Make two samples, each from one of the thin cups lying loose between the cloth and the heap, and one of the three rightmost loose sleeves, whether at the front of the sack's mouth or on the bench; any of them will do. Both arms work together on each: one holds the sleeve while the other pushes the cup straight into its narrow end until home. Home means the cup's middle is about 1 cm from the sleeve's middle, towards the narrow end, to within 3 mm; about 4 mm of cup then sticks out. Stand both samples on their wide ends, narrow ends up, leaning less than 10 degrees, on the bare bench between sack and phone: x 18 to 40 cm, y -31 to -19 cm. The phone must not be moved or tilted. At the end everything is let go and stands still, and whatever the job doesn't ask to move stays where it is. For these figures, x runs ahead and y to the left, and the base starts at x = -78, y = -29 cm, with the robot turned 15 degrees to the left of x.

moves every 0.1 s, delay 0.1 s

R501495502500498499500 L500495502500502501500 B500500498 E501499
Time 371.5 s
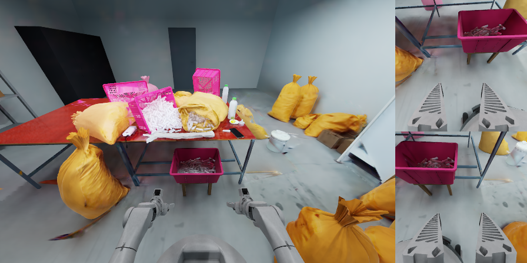C533 R565711352499586552600499503119e554608231 L444711350498586551600502501119e436607231 E500533

R502491503500496498500 L500490504499504502500
R505479509499490495492 L499478510498510504492
R508470513499486493492 L498468515498515506492
R513459518499483490487 L494457520498518508488
R515455519499481489492 L493452522498520509492
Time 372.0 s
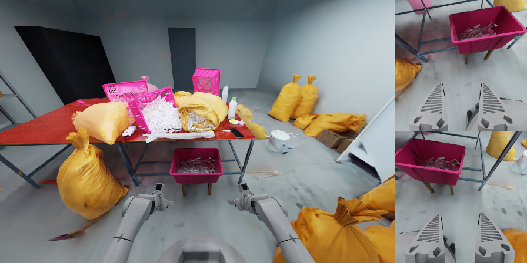C533 R565702355496587550598493519109e563608234 L446703353502588548599507484108e429605237 E500533

R517452522499480489488 L491449525498521510488
R519452523499480488492 L490449525498521511492
R520450524499480488487 L489448527498521510488
R520449524499480488492 L489448527499523509493
R515467517500488492500 L488465519499512508500
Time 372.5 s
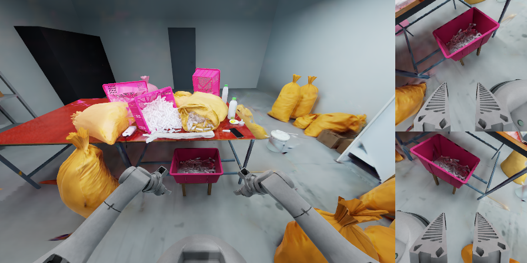C533 R569681363495589544582479553088e588604247 L447681362508590542583517447087e409594257 E500533

R514466518501488493492 L488463520498510509492e512500525
R509462515499483492492 L503461514495515508492e502485537
R516450523500480489487 L505448520494522510488e484458551
R517446526500480489492 L494438529497524511493e473439553
R517445528500480489487 L485436535500522511488
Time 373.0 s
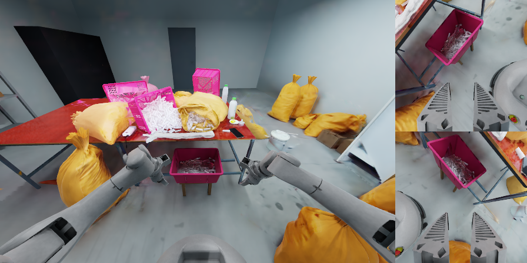C533 R573665368495592540560471575071e608589262 L446664369507594534561523424071e403581274 E500533

R517443529501480489492 L488441532500521510492
R518441531502480489488 L492443530499521509488
R516441530502480490492 L492443529499520509492e489428531
R514446528501481490488 L490442531500518509490
R513451525501483491493 L489440535502517508494
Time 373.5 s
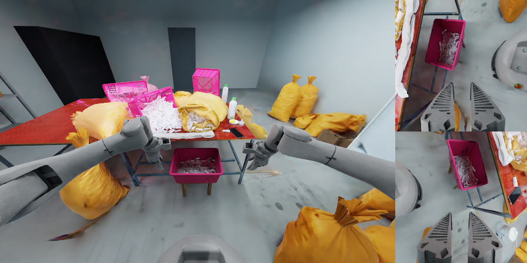C533 R579642377497593535523466591051e620567275 L445641378504597526524524406050e395552291 E500533

R510459520501486493493 L494451526501514506493
R509467516501489494500 L495459522501511505500
R506479510500493496500 L497471515501508503500
R504486507500495497500e503484505 L498478511501505502500
R502493503e503487503 L498491504
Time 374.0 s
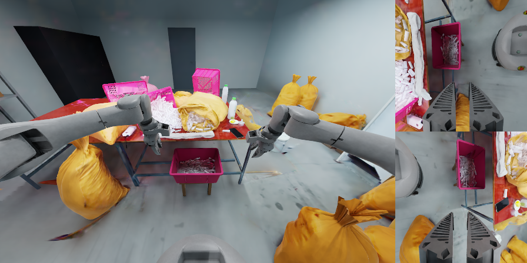C533 R582629383500594534501466594042e622559280 L443624387500597525502525403042e396532298 E500533

R502488507 L499495503
R501495503
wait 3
B505501501
B510502502
B515503502
B518504502
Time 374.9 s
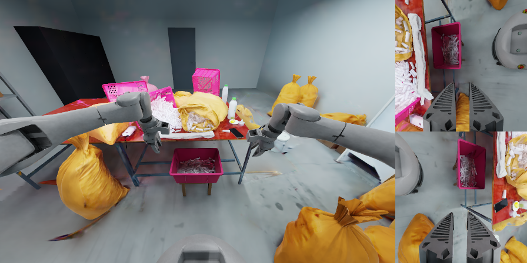C533 R583627385500594535499465594042e623556281 L442623388500597525501525403042e396530299 E500533

B520504503
B521505503
B521505503
B522505503
B522506503
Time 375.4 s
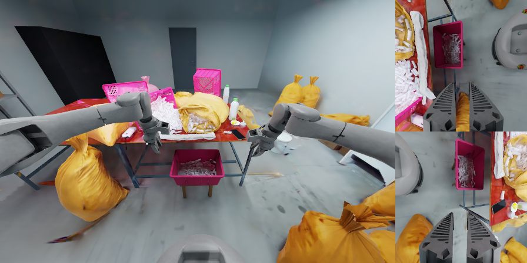C533 R586626385500594535498465594042e627555281 L445622387500597525501525403042e400529297 E500533

B522506503
B522506503
B521506503
B521505504
B521505504
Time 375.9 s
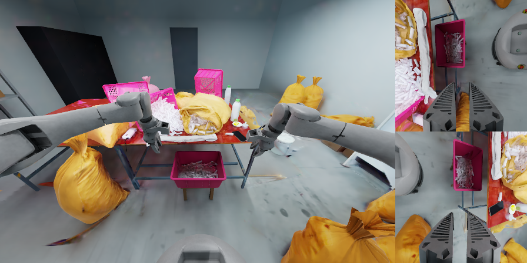C534 R585627383500594535499465594042e625556279 L444623387500597525500525403042e398530297 E500533

B521505504
B522506503
B522506503
B522506503
B522506503
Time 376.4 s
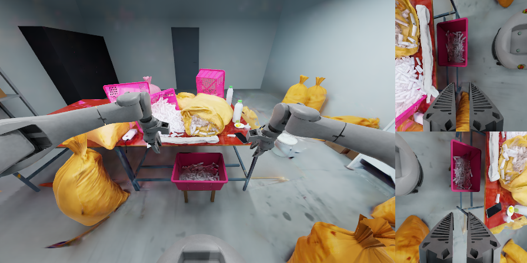C534 R579629385500594535499465594042e620559281 L439625388500597525501525403042e393532298 E500533

B522505503
B521505503
B521505503
B521506503
B521506504
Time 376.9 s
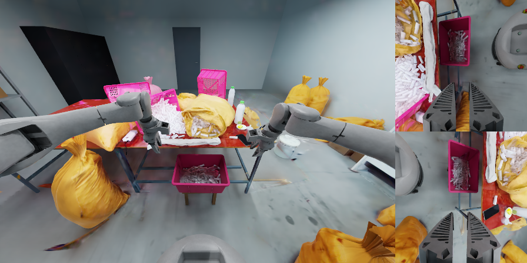C533 R583627384500594535499465594042e623557280 L442623388500597525500525403042e396530298 E500533

B522506504
B522506503
B522505503
B522505503
B521505503
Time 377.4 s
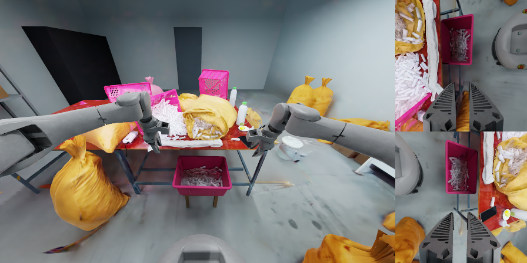C534 R582627380500594535499465594042e623557276 L442623384500597525501525403042e396530294 E500533

B521505503
B521506503
B522506503
B522506504
B522506504
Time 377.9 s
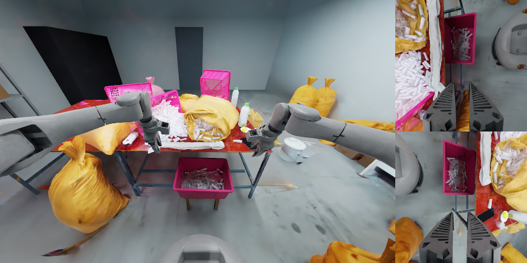C533 R584631386500594535499465594042e624561282 L443628390500597525501525403042e397535300 E500533

B522506504
B522505503
B521505503
B521505503
B521505503
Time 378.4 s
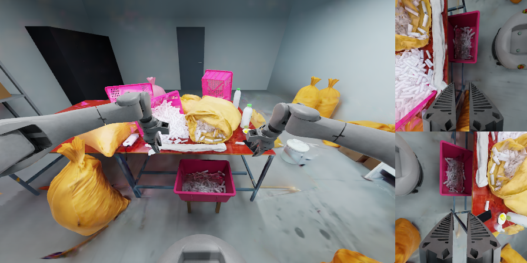C534 R586627388500594535499465594042e626557284 L445623392500597525500525403042e399530303 E500533

B522506503
B522506503
B522506503
B522506504
B522505504
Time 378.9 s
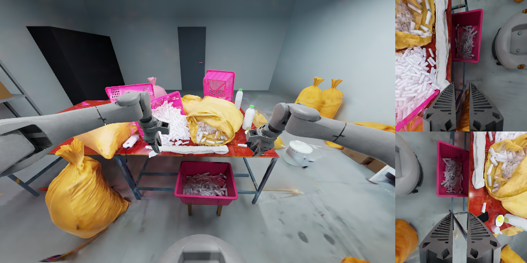C534 R583628386500594535498465594042e624558282 L442625388500597525501525403042e397532298 E500533

B521505503
B521505503
B521505503
B522506503
B522506503
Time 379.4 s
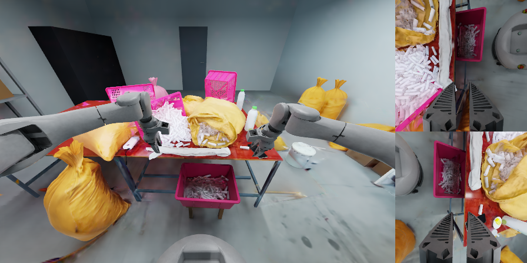C534 R583629381500594535499465594042e624558278 L442625384500597525501525403042e397532294 E500533

B522506503
B522506503
B522505503
B522505504
B522505504
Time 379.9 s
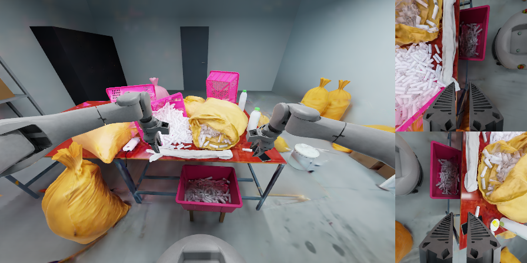C534 R583629382500594535500465594042e622559277 L443625387500597525499525403042e396532298 E500533

B521505503
B521506503
B521506503
B521506503
B522506503
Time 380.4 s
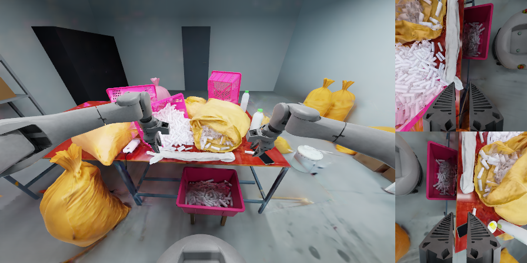C534 R583631384500594535499465594042e624561280 L442628387500597525501525403042e397534297 E500533

B522505503
B522505504
B522505504
B522505503
B522506503
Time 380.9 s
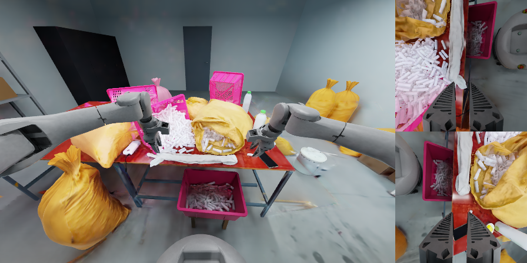C534 R584626381500594535499465594042e625555277 L444622384500597525500525403042e398529295 E500533

B522506503
B522506503
B522506503
B521505503
B521505503
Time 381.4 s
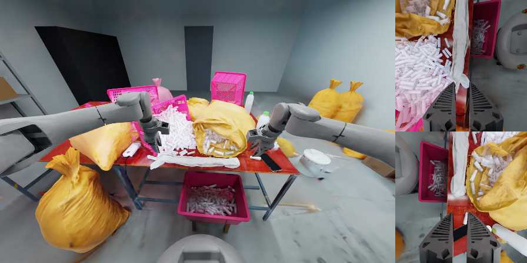C533 R581626383500594535500465594042e621556279 L441622388500597525500525403042e394529298 E500533

B521505504
B522505504
B522506503
B522506503
B522506503
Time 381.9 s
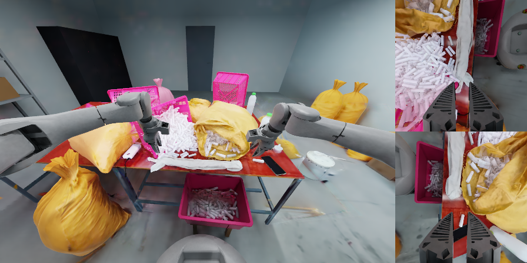C533 R583629386499594535498465594042e625558283 L442625387499597525502525403042e398532297 E500533

B522505503
B522505504
B522505503
B522505503
B517505502
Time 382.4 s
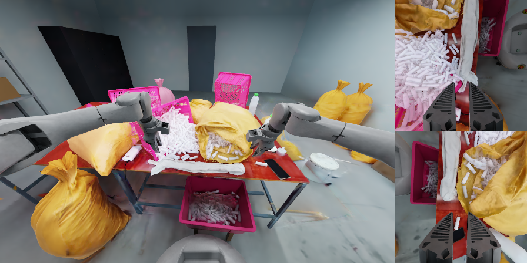C533 R584626386500594535498465594042e625556282 L444623388500597525501525403042e399530298 E500533

B512504502
B507503501
hold
hold
hold
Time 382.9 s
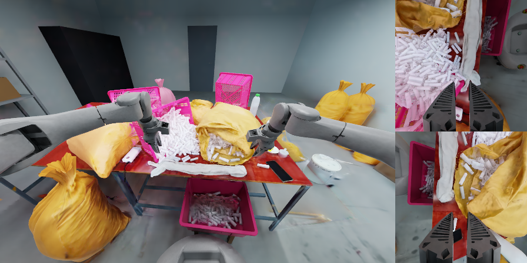C533 R583627384500594535500465594042e623557280 L442623388500597525500525403042e396530299 E500533

hold
R502502500500501501500 L505502501500499498500
R505504500500502501500 L509506502500498496500
R511511500498504500494 L521515506499496491494
R516516500497505500494 L530523509499494488494e509506508
R520522500497506501493e500499500 L539531510498493485492e512511510
R522526500497507501500e500499500 L542528515499491484495
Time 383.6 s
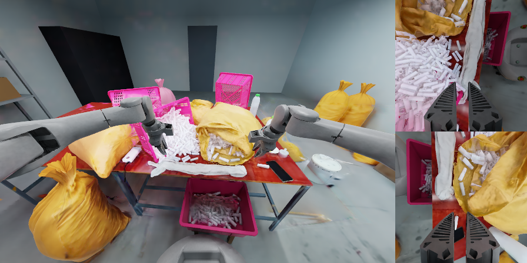C533 R588632384501595532505468594035e622557280 L453630390512596524509523403034e398534301 E500533

R525521503497507500494 L546533515498491482492
R524521503497507500500 L547539510497492482495
R521523501497507501495 L543537509497493484494
R521526499496507501500 L541534507497493485500
R518524499496506501495 L535527506498494487500
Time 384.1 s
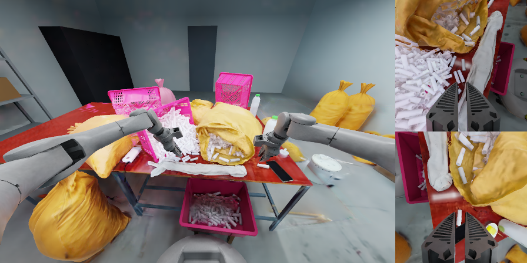C533 R601643386505596527517472595027e621558281 L474644398537590525529514405023e405546304 E500533

R514520499497504501500 L528523504498495489500
R508514499498503501500 L518516503499497493500
R504510498e500497502 L511511502499498496500
R500506498e501495502 L506504501
R501496504 L502501501
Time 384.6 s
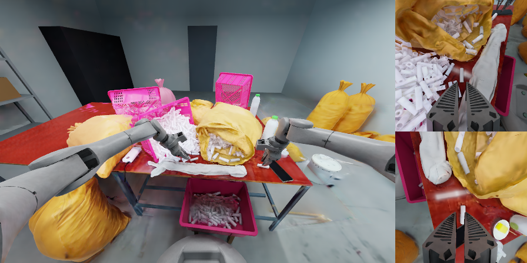C533 R606651384505597523523477594023e620560282 L485652400547585525536508407022e410554305 E500533

R500496503
hold
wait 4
R501506502500501500500 L503504502
R502511504500502500500 L506508503
R502518505 L509514503
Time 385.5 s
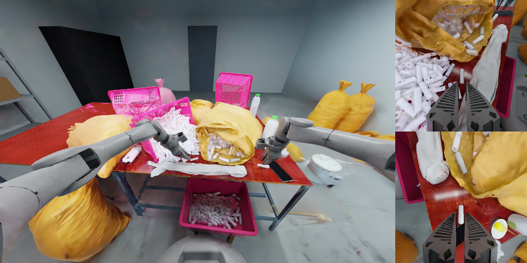C533 R607651386505597524524476594023e620560283 L486653401548584525537507407022e411555306 E500533

R501523505 L510519503501501501500
R500523504 L509518503
R499520503 L508515503
R499515501 L506511502
R499511500 L504508501
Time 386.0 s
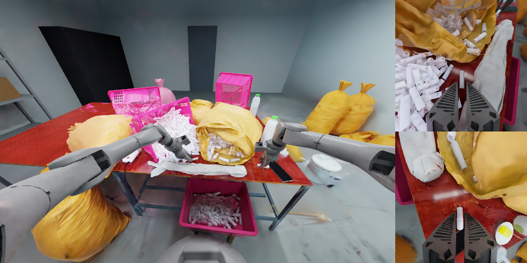C533 R608660389506597524525476594023e616563285 L490660403548584526536508407022e416557308 E500533

R499508499 L502505501
R499506499 L500504500
R499504499499501500494 L500503500500500501492
R500503499499501500494 L499502500500500501492
R500501499500500500492 L498502499500500501493
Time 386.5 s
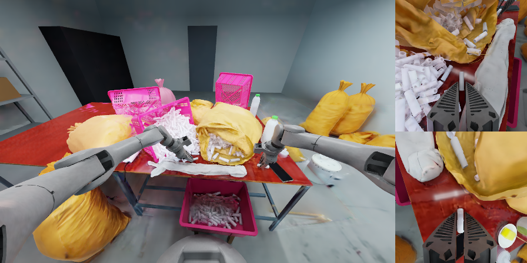C533 R608662389505597523526476594020e615564286 L492662403548584526536508407015e418558308 E500533

R500501499500500500494 L497502500
R500501499500500500491 L498502500500500501495
R500501499500500500491 L498502499500500501495
R500501499500500500492 L498502499500500501504
L498502499
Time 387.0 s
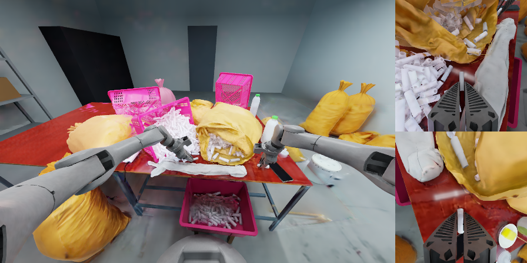C533 R608663389506597523526476594018e615564286 L492662404548584526536508407013e419558309 E500533

L498502499
L498502499
L498502499
L498502499
L498502499
L498502499
R500496498 L498500499
R499491497 L498499499
R497478494504499500490 L498494498
R494466493509498499490 L499490498
R493473491515496498490 L500483498
